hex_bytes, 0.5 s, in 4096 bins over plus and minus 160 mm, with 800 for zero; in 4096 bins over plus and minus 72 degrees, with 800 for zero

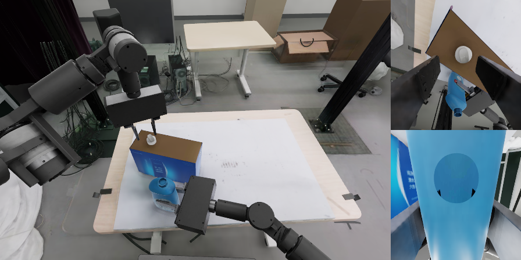R -104 603 248, -94 19 28, -28 0 -96, 42. L -167 471 409, 0 100 0, 92 0 38, 50. Base. Head 2 48. Camera 696, 0 75 67, 100 0 0

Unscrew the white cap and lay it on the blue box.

800800800800800800A3A73B4116297E57EB7FD69D800800800800800
